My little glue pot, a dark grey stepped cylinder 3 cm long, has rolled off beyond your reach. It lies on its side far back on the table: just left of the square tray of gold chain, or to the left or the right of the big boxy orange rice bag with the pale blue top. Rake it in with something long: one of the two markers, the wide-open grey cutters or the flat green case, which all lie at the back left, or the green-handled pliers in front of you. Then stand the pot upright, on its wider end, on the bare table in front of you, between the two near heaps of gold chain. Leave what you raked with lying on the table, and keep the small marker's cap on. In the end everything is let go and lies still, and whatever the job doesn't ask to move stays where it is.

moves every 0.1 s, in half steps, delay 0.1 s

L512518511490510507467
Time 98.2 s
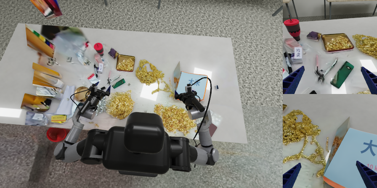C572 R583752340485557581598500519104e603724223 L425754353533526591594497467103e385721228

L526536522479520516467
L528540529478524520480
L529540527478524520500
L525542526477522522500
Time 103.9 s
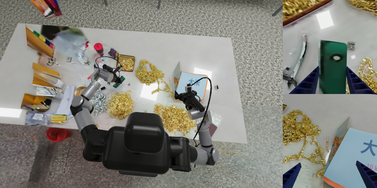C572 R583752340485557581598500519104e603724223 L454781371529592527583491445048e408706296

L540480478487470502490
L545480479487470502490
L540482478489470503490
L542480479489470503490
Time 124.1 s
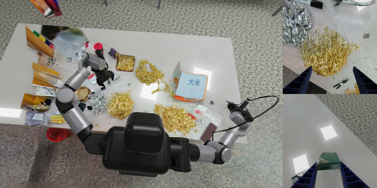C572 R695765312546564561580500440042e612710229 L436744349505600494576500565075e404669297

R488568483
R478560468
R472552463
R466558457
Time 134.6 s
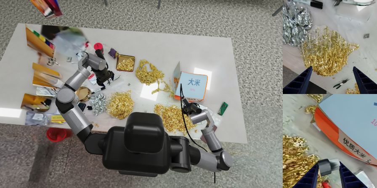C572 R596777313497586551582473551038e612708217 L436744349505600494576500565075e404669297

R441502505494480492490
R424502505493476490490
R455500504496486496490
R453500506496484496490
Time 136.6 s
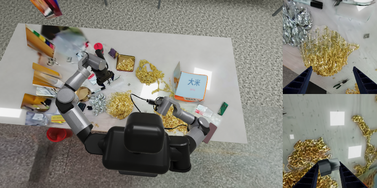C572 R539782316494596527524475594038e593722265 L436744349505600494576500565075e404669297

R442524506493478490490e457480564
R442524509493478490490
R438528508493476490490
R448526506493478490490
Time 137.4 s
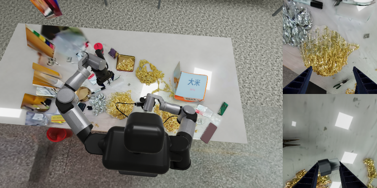C572 R518793318499599516493484598038e575720281 L436744349505600494576500565075e404669297

R496516502
R500518503
R500520497e502494504
R501518499e503492506
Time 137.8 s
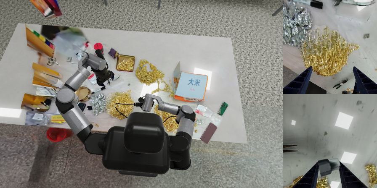C572 R517796318499599516493484598038e573721282 L436744349505600494576500565075e404669297

R504514504
R503514503
R501514501
R500512500
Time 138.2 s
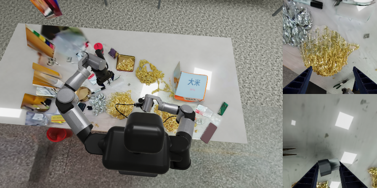C572 R517799318499599516493484598038e573720282 L436744349505600494576500565075e404669297

R500506500500500500525
R499502499500500500525
R500502500500500500521
hold
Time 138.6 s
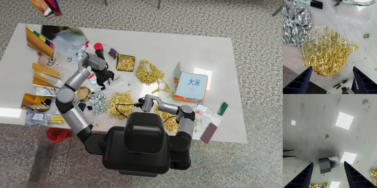C572 R517800318499599516493484598060e573721282 L436744349505600494576500565075e404669297

hold
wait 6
R500500500500516503500
R501500499500532506500
R500498500499536507500
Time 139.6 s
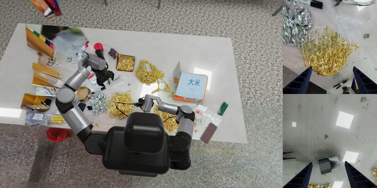C572 R517801318499599516501484599062e572721281 L436744349505600494576500565075e404669297

R500498500499536507500
R500498500499536507500
R499500499500536506500
R499500501500538506500
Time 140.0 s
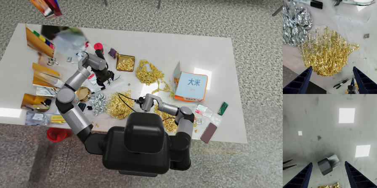C572 R517800318499599516528485595062e572724280 L436744349505600494576500565075e404669297

R499498501499536507500
R501498501499536507500e499498501
R500498500500538506500e500496503
R503498503499536504500
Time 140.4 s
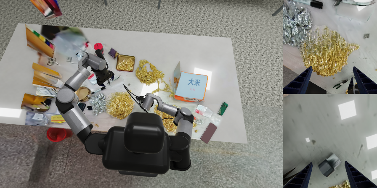C572 R517801318498599516554487583062e571725279 L436744349505600494576500565075e404669297

R501498501499536504500
R500500500500536506500
R499500499499536507500
R500498500499536507500
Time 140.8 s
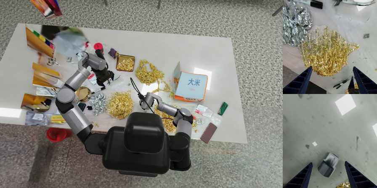C572 R517801318499599516575490566062e570726278 L436744349505600494576500565075e404669297

R500498503500536506500e503498500
R500498500500538506500e504496501
R503498503500536506500
R503498503500536506500
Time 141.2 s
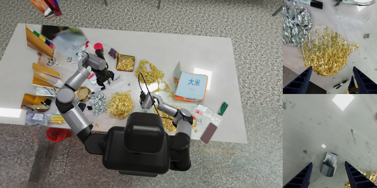C572 R517801318499599516590494543062e570727277 L436744349505600494576500565075e404669297

R501498501499536507500
R500500500484520502500
R501500501472506495500
R500496508470504494500e456460552
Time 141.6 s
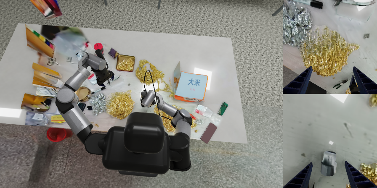C572 R517801317499600508597499526062e567727278 L436744349505600494576500565075e404669297

R502498507470504494500e455454551
R505498510469502492500
R503500506467502494500
R503498506483504495500
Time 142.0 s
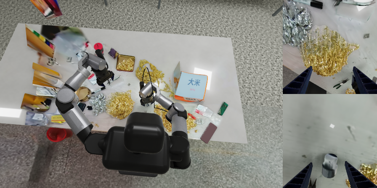C572 R517801318503599484597501526062e557720286 L436744349505600494576500565075e404669297

R504496504
hold
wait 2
R497496506500508500500
R496496513500516500500
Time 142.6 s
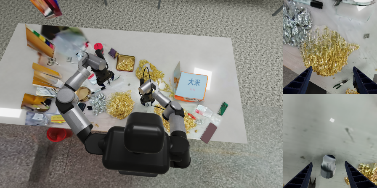C572 R517801318505598480597500523062e552718289 L436744349505600494576500565075e404669297

R497498509500510503460
R497500503500504503460
R500500500500502500460
R500500500500500500471
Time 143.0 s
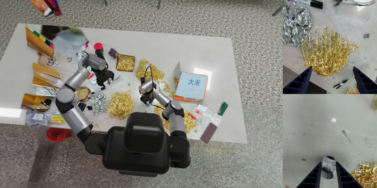C572 R517800320503598480599501517027e551717289 L436744349505600494576500565075e404669297

R499500499500500500476
R499500499500500500476
R500500500500500500476
R499476501514496505490
R497452503529492510490
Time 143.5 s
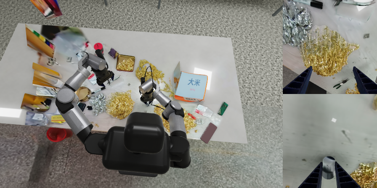C572 R517800320502598482599501517025e554717288 L436744349505600494576500565075e404669297

R491458497533490515490e597496484
R483476495533490515490e580492482
R487492490533488512490
R481496488532490513490
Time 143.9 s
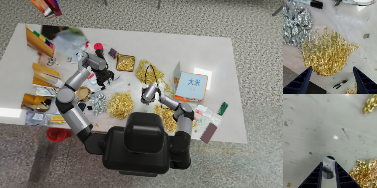C572 R515793321494600506597505523025e570718284 L436744349505600494576500565075e404669297

R481498488532492513490
R480496489532490513490
R483498486532490513490
R483498486532492513490
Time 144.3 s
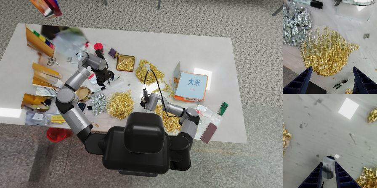C572 R512792320484594530595507530025e580722277 L436744349505600494576500565075e404669297

R483498484532492513490
R481498485532490513490
R483500484530490512490
R483500484529492513490
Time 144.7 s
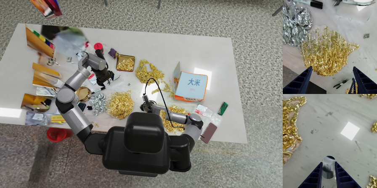C572 R508790319473582551592507538025e587726266 L436744349505600494576500565075e404669297

R483500484529492513490
R484502485530492512490
R484502482529492513490
R487504482529492513490
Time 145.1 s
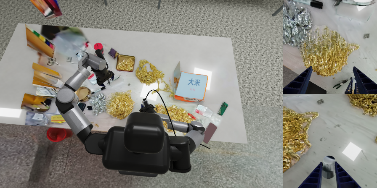C572 R503788318461561569589506546025e591731252 L436744349505600494576500565075e404669297

R488506486530494512490
R488508486529494510490
R488510486524494509490
R493514490522494509490e481522427
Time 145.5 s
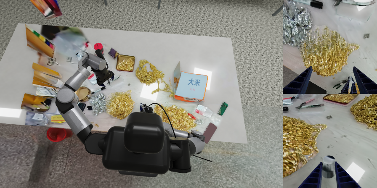C572 R500788316452540578586502551025e591735238 L436744349505600494576500565075e404669297

R496522493514496505490e477520443
R504530496506500503490
R500520500
R503518500
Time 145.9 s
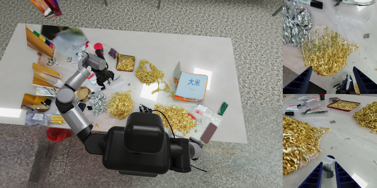C572 R499792315449532580585501553025e587738229 L436744349505600494576500565075e404669297

R501514501
R503514500
R500514500
R500514500
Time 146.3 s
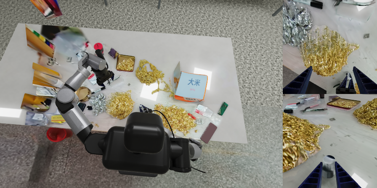C572 R499794315449532580585501553025e586739228 L436744349505600494576500565075e404669297

R500512500
R501506499
hold
hold
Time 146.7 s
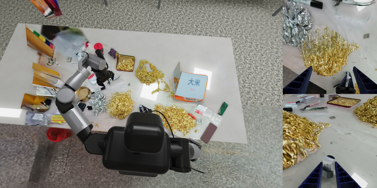C572 R499796315449532580585501553025e585739228 L436744349505600494576500565075e404669297

hold
R500500500500500500531
R500500500500500500531
R500500500500500500525
R500500500500500500506
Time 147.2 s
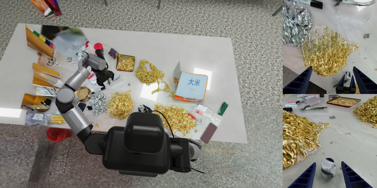C572 R499796315449532580585501553052e585739228 L436744349505600494576500565075e404669297

hold
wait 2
R503478497
R505456494
R509440484
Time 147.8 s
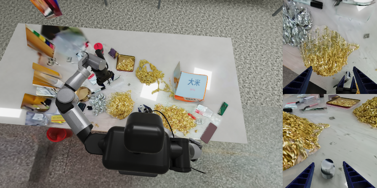C572 R500793314450533580585501553054e587738228 L436744349505600494576500565075e404669297

R511434474
R517428464
R521424457
R512454473e522478477
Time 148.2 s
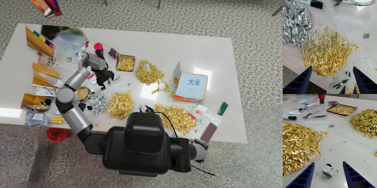C572 R505777308450532580585500553054e595732226 L436744349505600494576500565075e404669297

R498488490e502496486
R500500500
hold
hold
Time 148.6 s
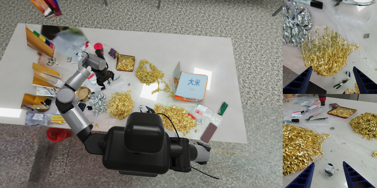C572 R504775307449532580585501553054e597730224 L436744349505600494576500565075e404669297

hold
hold
hold
hold
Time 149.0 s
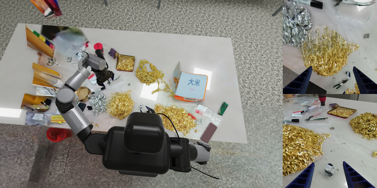C572 R504775307449532580585501553054e597730224 L436744349505600494576500565075e404669297

hold
hold
hold
hold
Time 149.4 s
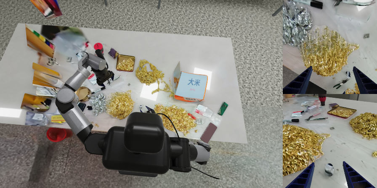C572 R505775307449532580585501553054e597730224 L436744349505600494576500565075e404669297

hold
hold
hold
hold
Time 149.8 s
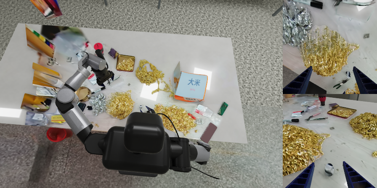C572 R505775307449532580585501553054e597730224 L436744349505600494576500565075e404669297

done
